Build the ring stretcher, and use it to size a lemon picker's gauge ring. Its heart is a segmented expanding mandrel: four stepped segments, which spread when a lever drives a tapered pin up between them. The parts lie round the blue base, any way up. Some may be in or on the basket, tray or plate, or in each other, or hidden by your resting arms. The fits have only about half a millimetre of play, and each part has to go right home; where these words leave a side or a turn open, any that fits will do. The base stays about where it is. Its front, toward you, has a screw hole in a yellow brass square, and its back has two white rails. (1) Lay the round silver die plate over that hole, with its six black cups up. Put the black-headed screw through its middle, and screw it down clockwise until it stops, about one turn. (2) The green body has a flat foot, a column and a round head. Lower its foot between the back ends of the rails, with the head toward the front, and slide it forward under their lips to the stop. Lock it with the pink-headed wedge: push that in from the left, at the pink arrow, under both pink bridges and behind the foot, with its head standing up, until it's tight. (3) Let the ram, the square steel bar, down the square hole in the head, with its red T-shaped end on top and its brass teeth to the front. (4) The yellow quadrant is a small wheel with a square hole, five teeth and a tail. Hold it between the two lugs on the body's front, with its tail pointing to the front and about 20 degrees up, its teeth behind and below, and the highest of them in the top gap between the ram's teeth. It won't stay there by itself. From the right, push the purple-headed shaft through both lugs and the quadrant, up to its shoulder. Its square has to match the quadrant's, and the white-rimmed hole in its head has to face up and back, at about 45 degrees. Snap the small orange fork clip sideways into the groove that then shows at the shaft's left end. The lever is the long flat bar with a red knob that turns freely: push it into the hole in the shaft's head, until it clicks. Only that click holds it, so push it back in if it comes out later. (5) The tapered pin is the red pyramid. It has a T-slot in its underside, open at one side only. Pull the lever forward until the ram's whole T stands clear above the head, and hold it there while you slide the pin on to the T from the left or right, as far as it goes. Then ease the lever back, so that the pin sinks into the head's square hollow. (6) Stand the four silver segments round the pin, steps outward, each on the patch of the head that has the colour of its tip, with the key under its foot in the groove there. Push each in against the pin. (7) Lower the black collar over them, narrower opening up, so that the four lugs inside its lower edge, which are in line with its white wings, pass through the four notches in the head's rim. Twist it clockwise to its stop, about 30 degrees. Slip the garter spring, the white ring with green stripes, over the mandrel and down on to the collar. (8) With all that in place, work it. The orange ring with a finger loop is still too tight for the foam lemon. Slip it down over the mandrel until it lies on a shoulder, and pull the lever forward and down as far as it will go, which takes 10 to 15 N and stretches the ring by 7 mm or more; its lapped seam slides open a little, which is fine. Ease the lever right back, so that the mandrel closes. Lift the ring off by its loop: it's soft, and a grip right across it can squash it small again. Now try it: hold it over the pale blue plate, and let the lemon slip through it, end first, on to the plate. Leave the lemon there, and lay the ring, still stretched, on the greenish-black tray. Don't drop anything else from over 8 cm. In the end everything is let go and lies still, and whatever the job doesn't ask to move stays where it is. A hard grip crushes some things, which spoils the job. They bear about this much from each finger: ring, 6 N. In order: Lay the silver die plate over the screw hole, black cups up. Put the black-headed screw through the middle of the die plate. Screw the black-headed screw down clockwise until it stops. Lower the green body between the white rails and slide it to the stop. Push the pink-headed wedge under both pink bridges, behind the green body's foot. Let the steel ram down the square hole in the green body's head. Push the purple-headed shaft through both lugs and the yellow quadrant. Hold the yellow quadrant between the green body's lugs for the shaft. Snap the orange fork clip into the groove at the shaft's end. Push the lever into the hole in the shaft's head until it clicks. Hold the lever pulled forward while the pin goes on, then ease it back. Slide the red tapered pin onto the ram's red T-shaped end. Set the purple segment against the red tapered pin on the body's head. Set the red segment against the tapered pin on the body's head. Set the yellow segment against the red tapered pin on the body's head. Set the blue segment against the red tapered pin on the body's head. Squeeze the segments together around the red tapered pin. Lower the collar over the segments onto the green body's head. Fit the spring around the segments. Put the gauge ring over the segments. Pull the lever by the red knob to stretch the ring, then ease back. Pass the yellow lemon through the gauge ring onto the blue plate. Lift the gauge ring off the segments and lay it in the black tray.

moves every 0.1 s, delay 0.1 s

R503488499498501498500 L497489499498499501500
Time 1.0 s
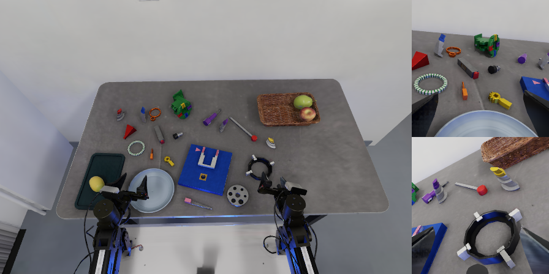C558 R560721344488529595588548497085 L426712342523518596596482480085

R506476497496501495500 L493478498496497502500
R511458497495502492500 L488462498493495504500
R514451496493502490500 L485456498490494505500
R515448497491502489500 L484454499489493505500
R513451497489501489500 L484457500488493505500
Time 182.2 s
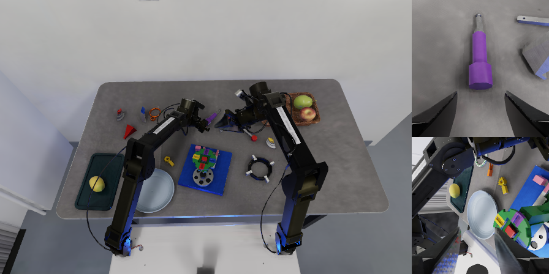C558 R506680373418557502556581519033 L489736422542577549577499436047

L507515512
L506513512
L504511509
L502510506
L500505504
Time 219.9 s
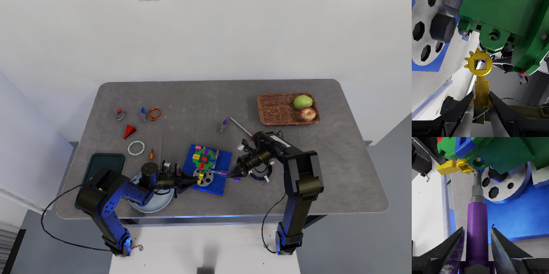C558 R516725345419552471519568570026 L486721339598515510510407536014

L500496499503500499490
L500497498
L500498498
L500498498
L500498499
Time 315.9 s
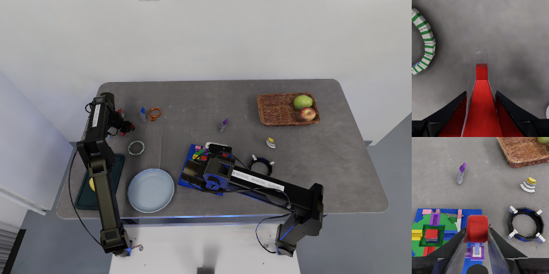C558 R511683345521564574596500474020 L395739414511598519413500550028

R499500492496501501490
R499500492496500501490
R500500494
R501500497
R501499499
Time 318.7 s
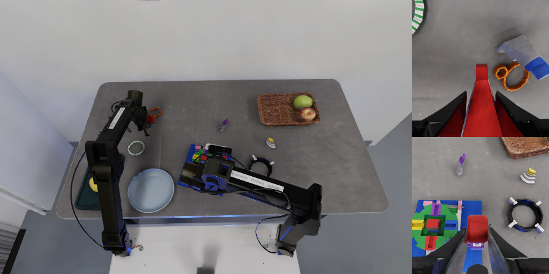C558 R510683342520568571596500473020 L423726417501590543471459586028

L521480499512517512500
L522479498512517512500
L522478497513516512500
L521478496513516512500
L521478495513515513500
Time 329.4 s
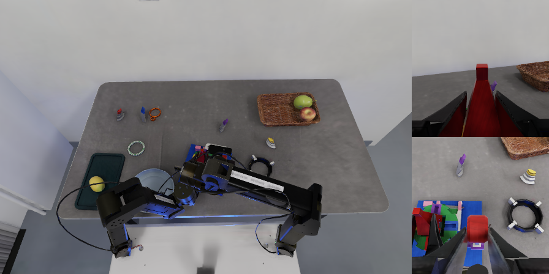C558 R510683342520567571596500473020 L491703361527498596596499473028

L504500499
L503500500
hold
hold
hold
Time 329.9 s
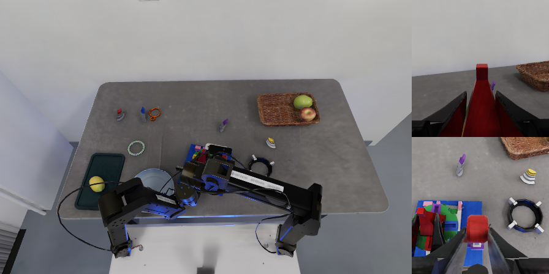C558 R510683342520567571596500473020 L492703361527498596596499473028

L501500500499500500519
L501500500499500500519
L500502499499500500513
L499504500
L499503500
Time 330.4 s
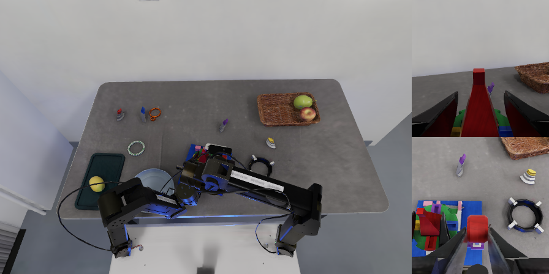C558 R510683342520567571596500473020 L493703361527497596596498473045

L499503500
L499503500
L499503500
L499504500
L499504500
L499503500
L499503500
L498504500
L498504500
L499503500
L499504499
L499504500
L498503500
L498504500
L499504499
L499504500
L498503500
L498504500
L499504500
L499504500
L499504500
L498503500
L498503500
L499503499
L499503499
L498503500
L498503500
L497503493
L495504486
R502500507504500499490 L492503478
R504501514507500498490 L488501474
R507501523506500498490 L490500479
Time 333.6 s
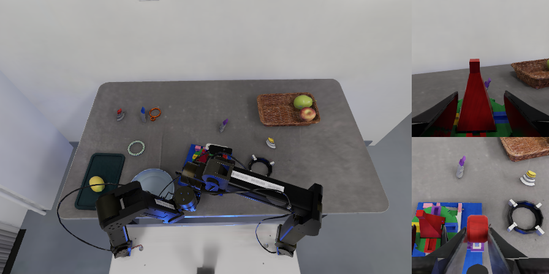C558 R510683343520565573596500473020 L492704355529498596596498471046

R507502526 L492501488
R507504527 L494501495
R506506527 L496501498
R506508526497498500490 L497501500
R505509525496498500490 L497501500
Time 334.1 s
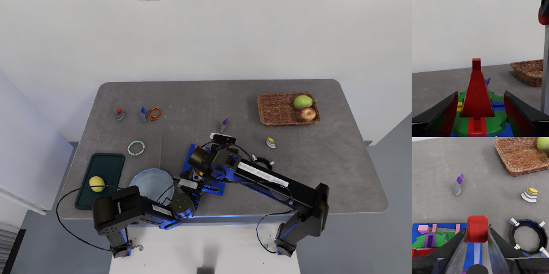C558 R514684356522562576596501472020 L491703350528498596596498472046

R505511525497498500490 L497502500
R505513525498498499490 L497502500
R505515525498498499490 L497502500
R504515522497498500490 L497502500
R502512515 L497502500
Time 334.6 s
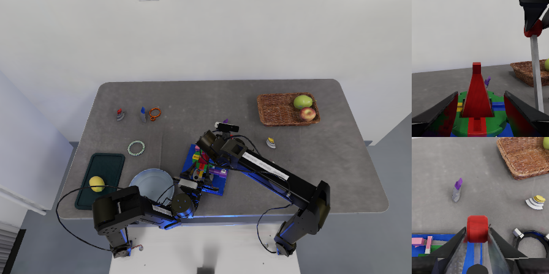C558 R518689367521564574596501472020 L490703350528498596596498472046

R501511512 L498501500
R500511510 L498501500
R501511510 L498501500
R500510509 L498501500
R500509508
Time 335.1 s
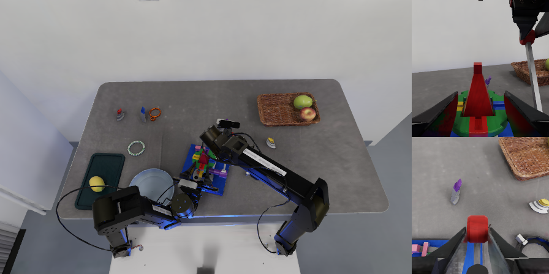C558 R519692372520565573596501473020 L490704350528498596596498472046

R499507505
R499506504
R500507505
R500509507498500500490
R499507506
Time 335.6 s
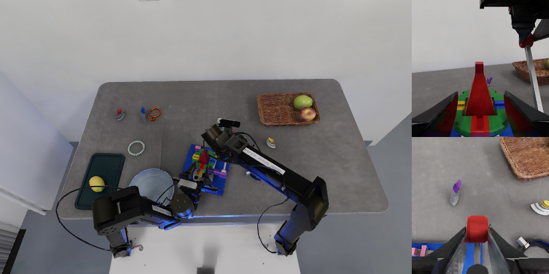C558 R519695374520565573596501473020 L490704350527498596596498473046

R499505503
R498503501
R498503501
R498503501
R498503501
R498502501
R498502501
R498502501
R498503501
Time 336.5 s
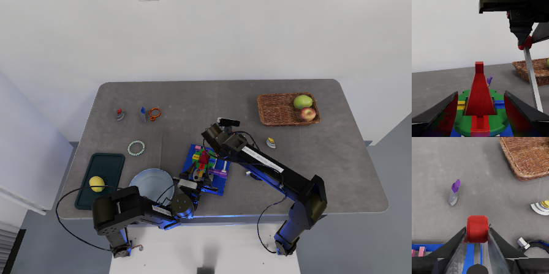C558 R520696375521566572596500473020 L490704350527498596596498473046

R499502500
R499502500
R499502500
R499501500
hold
R499501500
R499501500
R499501500
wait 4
R499501500500500500521
R499501500500500500521
R499501500500500500517
hold
hold
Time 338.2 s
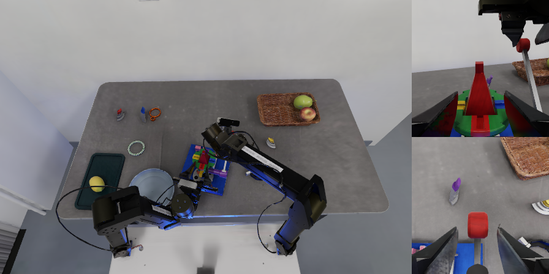C558 R519696376520567572596500473039 L490704350527498596596498473046

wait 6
R499495495
R498490490
R496483484
R496478481500501501500
R495476491497501504500
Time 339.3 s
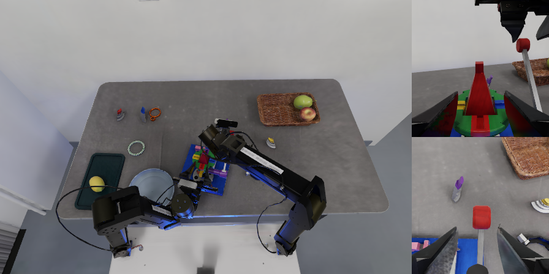C558 R517692372520566572597499474039 L490704350527498596596498473046

R495476503495501505500
R495479515493501507493
R495483520491501508493
R497484521490500509491
R498485520490499509495
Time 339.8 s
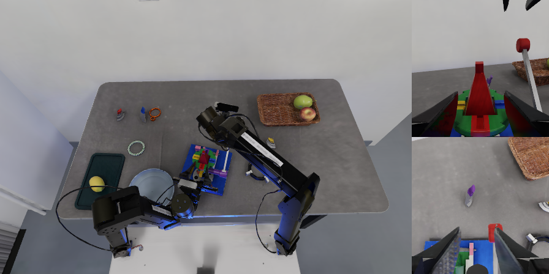C558 R514680378513573567596509472032 L490704350527498596596498473046

R501488517491498509500
R503490516492498509500
R504495516492498509500
R504500516493498509500
R501515519493498509500
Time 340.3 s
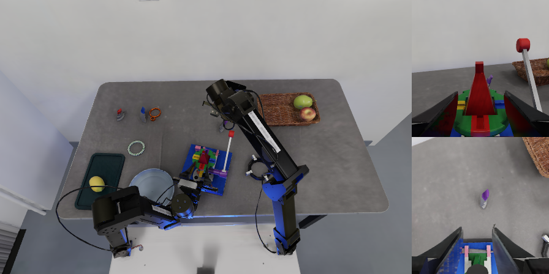C558 R514673388501580560593521471029 L490704350527498596596498473046

R497525522495498509500
R495523519497498507500
R496523520498498507500
R498526521499498507500
R499529522499498507500
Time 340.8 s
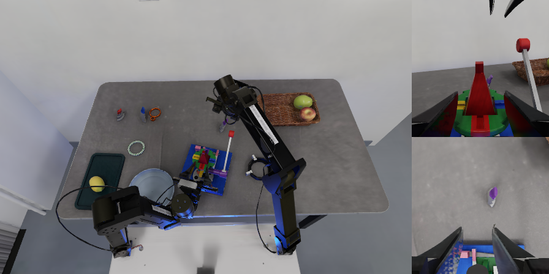C558 R514684397492584554591528470029 L490704350527498596596498473046

R500528520500498508500
R501528520501498509500
R503527518500498508500
R504526517501498508500
R505529515502498508500
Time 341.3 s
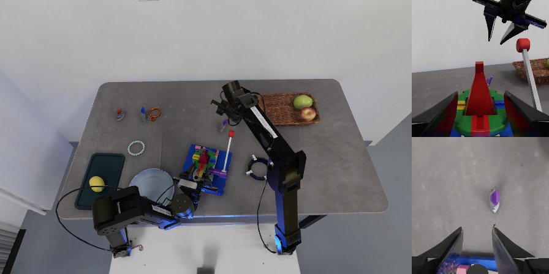C558 R516700405483584551588537470029 L490704350527498596596498473046

R507530513501498508500
R506521510502498508500
R505515508503498507500
R504512505502498505500
R503509505502498505500
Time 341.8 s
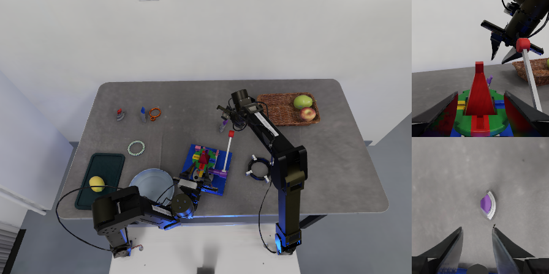C558 R520714409474583550584544470029 L490704350527498596596498473046

R502506504502498504500
R502505503502498503500
R501502502502498503500
R501502502502499503500
R502501502502499503500
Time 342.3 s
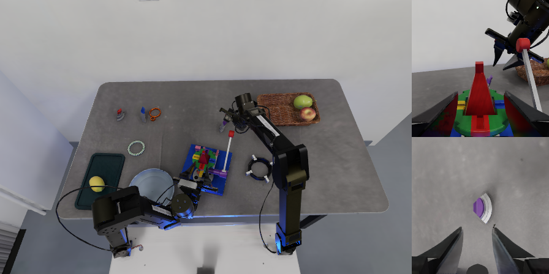C558 R521719410471581551583548471029 L490704350527498596596498473046

R502502502501499503500
R502502501
hold
hold
R499497501
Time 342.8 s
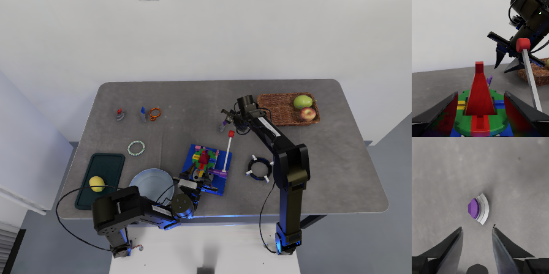C558 R522721410470580551582549471029 L490704350527498596596498473046

R499497501
R500497501
R500497501
R500498500
R500497500
R500497501
R500497501
R500498500
R500498500
R500498500
R500497501
R499497501
R499498500
R500498500
hold
R500498500
R499498500
R500498500
R500498501
R499497501
R500497501
R500498500
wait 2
R499498500
R499498500
R497504505
R495509509501499501500
R492515512
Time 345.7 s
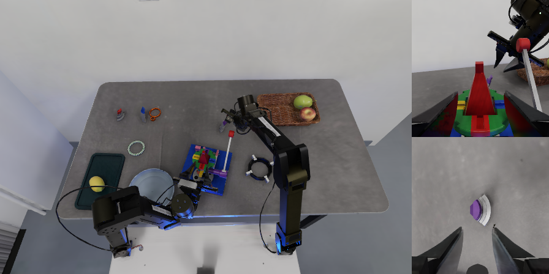C558 R522721411469580552582550472029 L490704350527498596596498473046

R490519513
R490517513
R491516512
R494512509
R494509507
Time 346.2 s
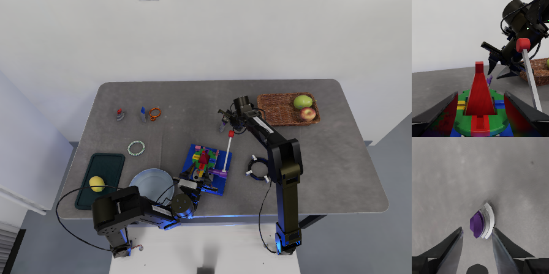C558 R519729416468579552582550474029 L490704350527498596596498473046

R496505504
R497503502
R498502501500500500471
R498502500500500500471
R498502500500500500484
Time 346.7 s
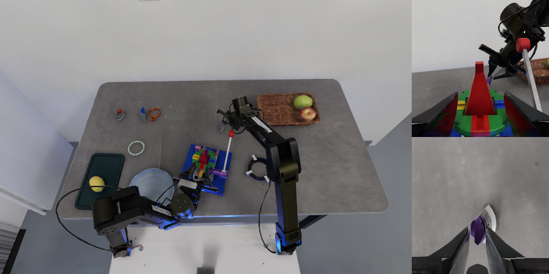C558 R518730417468579552582551474012 L490704350527498596596498473046

R498502501500500500492
R498502501500500500492
R499502500500500500492
R498495500
R498488500
R499477500
R499469501
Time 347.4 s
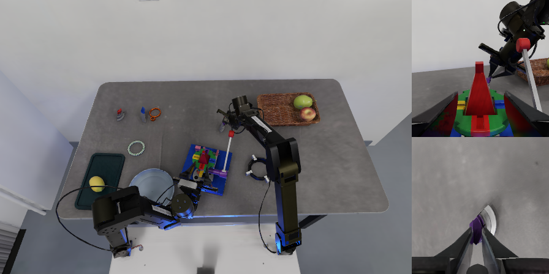C558 R518728417468580551583550474009 L490704350527498596596498473046

R499472500
R499481499
R499492499
R499496500
R498496501
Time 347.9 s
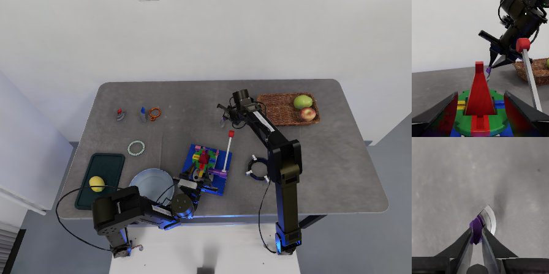C558 R518720417468580551582550474009 L490704350527498596596498473046

R498496501
R499496501
R499496501
R498496501
R499496501
R499496501
R499496501
R498496501
R499496501
R499496501
R499496501
R499496501
R499496501
R499497501
R499497501
R499498501
R499498501
R499498501
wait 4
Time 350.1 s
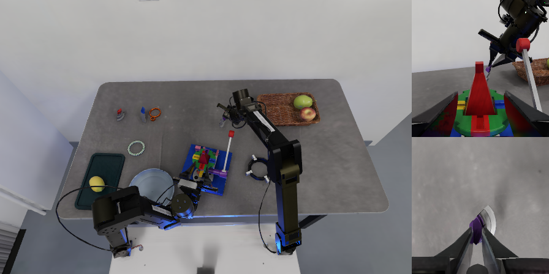C558 R518720417468579552582550474009 L490704350527498596596498473046

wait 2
R496497496500496498492 L500494500500501504500
R492494493501492496492 L501489499500502507500
R486490486501486493492 L500483497499504511500
R484487482502482492492 L500481495499505515500
R484485480502480491492 L497481493499506517500
R484485479502479491492 L494483492498506518500
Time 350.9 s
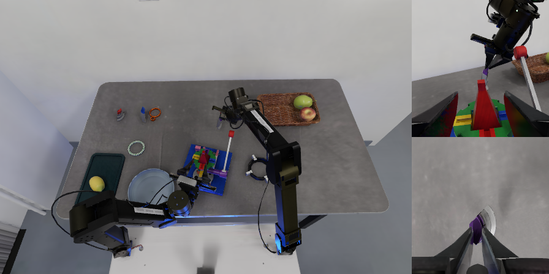C558 R513715412466581548589544490009 L488696349530502595595510470046

R485486478502479490492 L489484490498507518500
R485487476502479491492 L486485488498507518500
R486487476502479491492 L485489488498507518500
R486486476502478492492 L484492489498507518500
R487486474502478492492 L492499496498508519500
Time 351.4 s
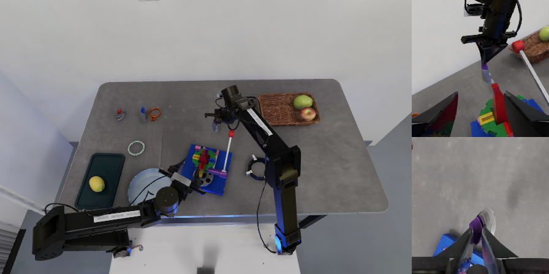C558 R506708403463584540593531520009 L482687344537514592586533460046

R488486473502478492492 L499505503498508520500
R488486473502478492492 L504510508497508520508
R489487473502478493492 L506511510497509519508
R490487472502478493492 L506512511496510519508
R491487472502478494492 L505512510495510519500
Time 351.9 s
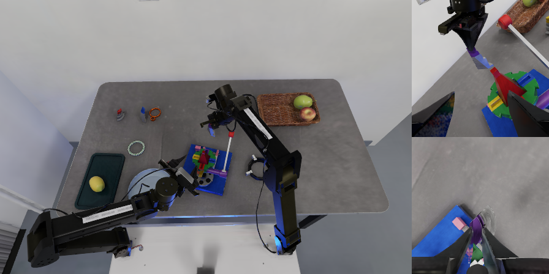C558 R500700392462587532584518551009 L481691346541530586566555449053

R492486471502477494492 L503513510495511518507
R493487470502477494492 L501514509494511517505
R493489470502478494492 L500514508493512517507
R493491469502478495492 L499514507492512516505
R494495470502477495492 L497514505491513515508
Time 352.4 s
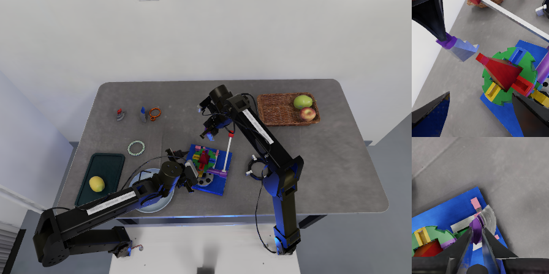C558 R497693380461589524564507577009 L481697352542551575540564434063

R495497470502477496492 L495515504490514514505
R495499470502477496492 L494513502489514513508
R495499470501478496492 L493513501488514512506
R496504475501482497492 L491512498486515510509
R497509478500486498492 L490511497485515508506
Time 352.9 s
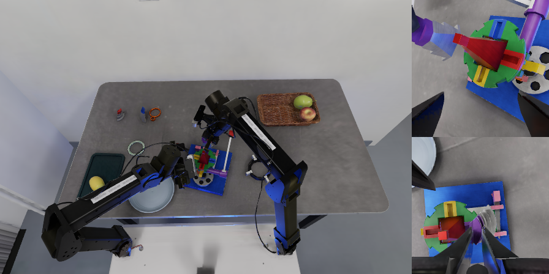C558 R495691368461591516535499593009 L477704354541572556513556418075

R498510487499492500492 L489508494484516505507
R497508493500496501492 L488506493484516504505
R498505497 L488502490483516501500
R498502497 L488499489483515498500
R499501498 L488494488482514495500
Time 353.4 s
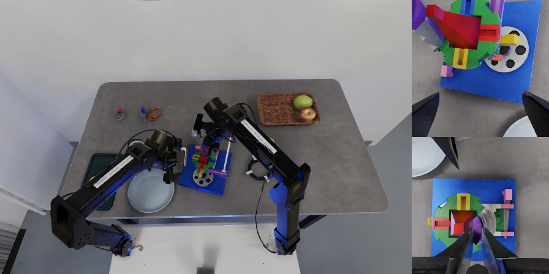C558 R495695364461591513527498596009 L470707353545585527491535407083

R499501498 L488490487482514492500
R499501498 L489485488483512489500
R499501498 L490481488484511486500
R499501498 L495479496485508483500
R499500498 L499478502486507482500
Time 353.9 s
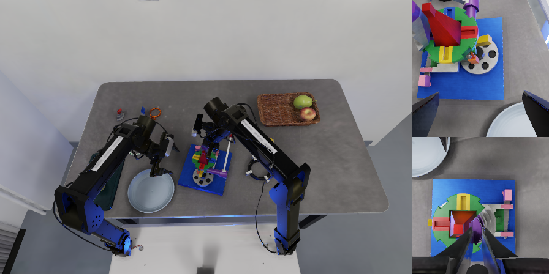C558 R495695364461591513527498596009 L464702351558581498478513403083

R499501498 L507486515488505483500
L513494524490504484500
L515500526492502487500
L512501524493501489500
L510501520494501490500
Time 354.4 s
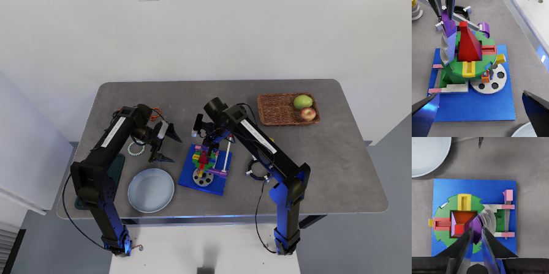C558 R494695363461591512526498596009 L467699361574566484475505403083

L508503517495500491500
L507503513495500493500
L506501511496500494500
L505500508496500494500
L503499505497500495500
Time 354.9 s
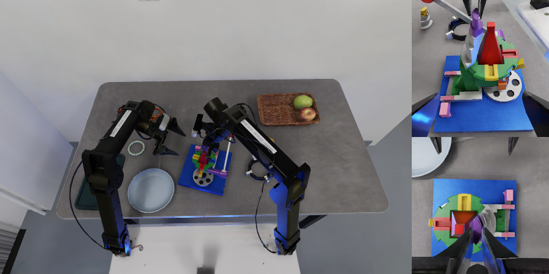C558 R494695363461591512526498596009 L470701369579558481475503403083

L503500504497500496500
L503500505497500496500
L503501506497500496500
L503501506496499496500
L502500503497499496500
